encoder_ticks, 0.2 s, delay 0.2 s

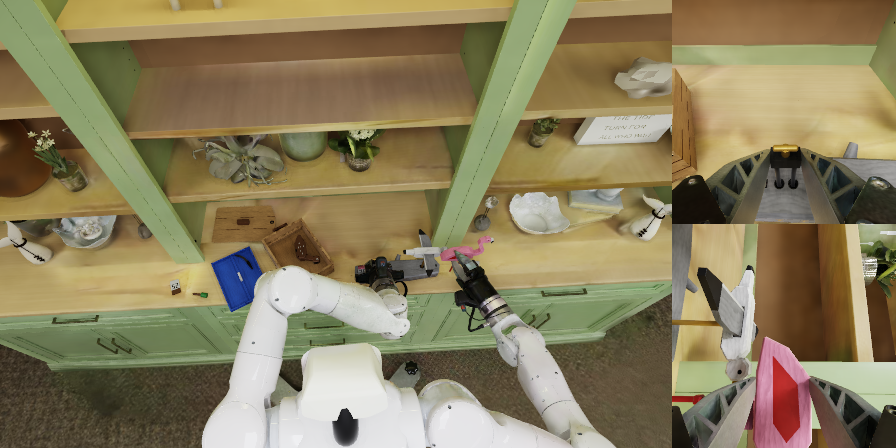R joints 32 28 -62 -104 -34 -19 -26, 458 -376 188, 93 36 -3, 3 1 100, 44. L joints -10 -104 35 -89 -145 -32 73, 500 -136 107, 83 3 -56, 2 -100 -2, 23. Camera -85 4 1265, 54 -2 -84, -7 -100 -2
2407,2368,1344,867,1662,1830,1752,44,1934,861,2444,1034,402,1689,2874,23

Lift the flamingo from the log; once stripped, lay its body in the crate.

2400,2368,1366,863,1650,1816,1754,0,1938,859,2447,1037,403,1687,2872,36
